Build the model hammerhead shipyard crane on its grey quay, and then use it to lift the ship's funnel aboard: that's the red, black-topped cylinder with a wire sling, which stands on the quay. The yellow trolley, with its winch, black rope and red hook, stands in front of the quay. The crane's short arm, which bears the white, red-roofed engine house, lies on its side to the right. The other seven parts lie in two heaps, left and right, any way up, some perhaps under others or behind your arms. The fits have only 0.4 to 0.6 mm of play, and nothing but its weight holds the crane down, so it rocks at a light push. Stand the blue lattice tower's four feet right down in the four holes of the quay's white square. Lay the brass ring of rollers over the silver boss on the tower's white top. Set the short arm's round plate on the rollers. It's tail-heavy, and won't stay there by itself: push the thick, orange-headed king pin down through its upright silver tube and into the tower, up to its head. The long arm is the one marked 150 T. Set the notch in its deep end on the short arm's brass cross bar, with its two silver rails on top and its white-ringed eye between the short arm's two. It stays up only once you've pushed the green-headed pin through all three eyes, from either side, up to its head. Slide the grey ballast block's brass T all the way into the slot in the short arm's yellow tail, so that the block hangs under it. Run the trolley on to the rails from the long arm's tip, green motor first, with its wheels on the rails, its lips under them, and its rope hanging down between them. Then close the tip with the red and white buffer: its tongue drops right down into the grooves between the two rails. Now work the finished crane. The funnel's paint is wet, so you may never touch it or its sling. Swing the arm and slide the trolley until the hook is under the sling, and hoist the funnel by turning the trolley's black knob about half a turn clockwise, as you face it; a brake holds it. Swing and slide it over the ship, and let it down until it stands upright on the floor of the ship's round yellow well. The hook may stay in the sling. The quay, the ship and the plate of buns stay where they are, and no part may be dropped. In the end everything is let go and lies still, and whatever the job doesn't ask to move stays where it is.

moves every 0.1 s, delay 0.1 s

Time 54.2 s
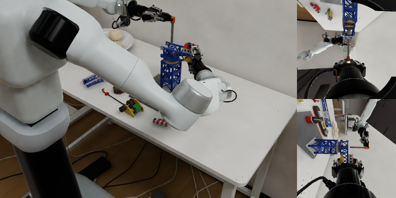C538 R542679560480499598499400499066e522637414 L526647564587499450550499587017e383609578

L500509500
L500507500
L500505500
L499505499e498510498
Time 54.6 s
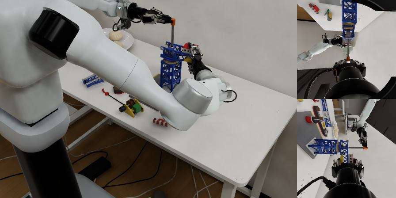C538 R542679560480499598499400499066e522637414 L526649564587499450550499587017e383611577

L499505499e497511498
L500505501
L500505501
L500504501
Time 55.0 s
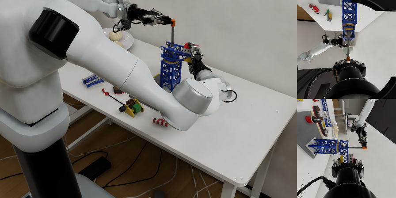C538 R542679560480500598499400499066e522637414 L526650564586498450550499586017e383613577

L499504500
L499504500
L499504500
L499504500
L499504500
L499504500
L499504500
L499503500
L500503500
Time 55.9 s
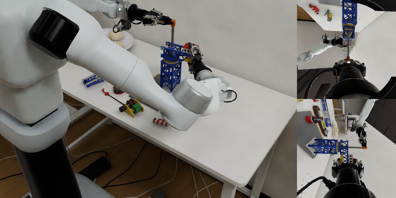C538 R542679560480500598499400499066e522637414 L526652563587499450550499587017e383613577

L500496500
L500496500
L501496500
L501506500
L501515500500500498490
R501500500500500500514 L501521501
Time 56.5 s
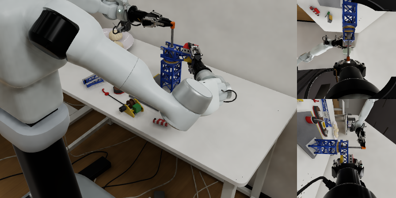C538 R542679560480500598499400499066e522637414 L526654563586498450550498586017e384615576

R500500500499500500505 L501522501
L501517501
L500516501e501517494
L499517501e499517494
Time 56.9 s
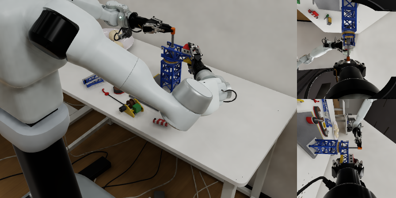C538 R541679560480500598499400500071e522636414 L526662563586498450550498586017e386620574

L500510502
Re504494502 L501507501
Re505493503 L501506501
L501505501
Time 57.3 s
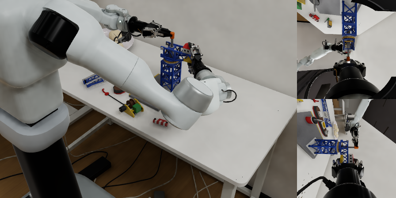C538 R541679560480501598499400500071e523635414 L526664564586497450550498586017e386623573

L500504501
L500504501
L500504500
L500504500
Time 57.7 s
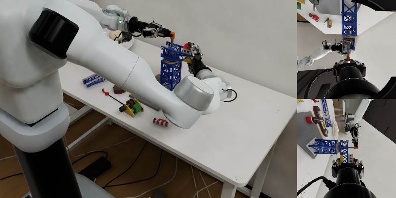C538 R541679560480501598499400500071e523635414 L526664564586497450550498586017e386623573

L500504500
L500504500
L500504500
L500504500
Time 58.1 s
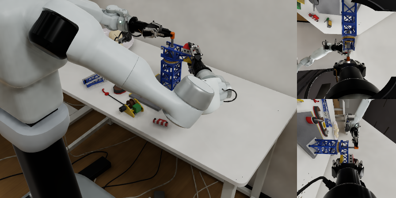C538 R542679560480500598499400500071e523635414 L526664564586497450550498587017e386623573

L500504501
L500504501
L500504501
L499504500
L499504500
L500501500499500501490
L500499501
L500497501499500500490
L501493502
L501496501
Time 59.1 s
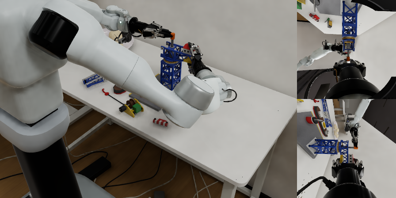C538 R542679560480500598499400500071e523635414 L526664564587498450550500587017e386624572

L500499501e498508497
L500502501e498510496
L501503502
hold
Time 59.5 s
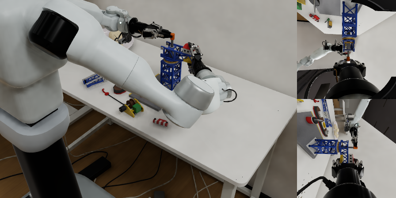C538 R542679560480500598499400500071e523635414 L526666564587497450550500587017e386626572

L501498501
L501496501
L501496501
L501496501
L501496501
L500497501
L500497501
L501498500
L501498500
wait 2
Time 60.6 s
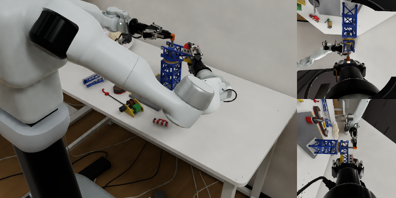C538 R542679560480500598499400500071e523635414 L526666564586497450550500587017e387627571

L500506500
L500514500
L500519500
L499522499499499501490
L499519500e503516491
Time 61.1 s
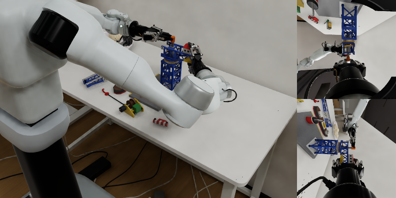C538 R542679560480500598499400500071e523635414 L527670564587496450550499587017e388629569

L499516500e503515491
L499508501
L499505500
L499503499
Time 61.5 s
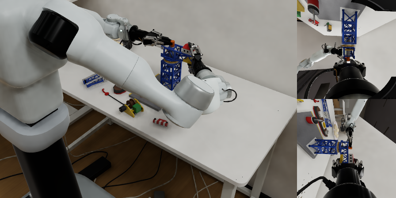C538 R542679560480500598499400500071e523635414 L526673564587496450550500587017e389633568

L499503499
L499503499
L499503499
L500503500
L500502500
L500502500
L500502499
L500502499
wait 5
R500500500500500500509 L499501500500500500516
R500500500500500500509 L499501500500500500516
R500500500500500500507 L500501500500500500513
hold
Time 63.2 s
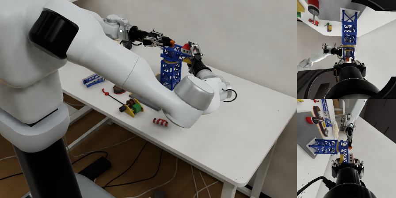C538 R542679560480500598499400500079e523634414 L526674564587496451549500587031e389633567

hold
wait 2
R501500495 L495500502
R502500489 L490500505
R505502477 L476503512500498501500
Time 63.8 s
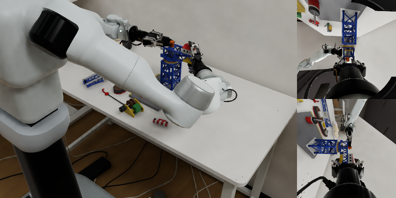C538 R542678557480500598499400499080e524633411 L524674565587496451549500587031e383632569

R507503468 L464507516500496503500
R507506463497499498500 L453514517500491508510
R505508463495499496500 L449518513499488511510e427493509
R501511465489497490485 L445520506499484512516e421490503
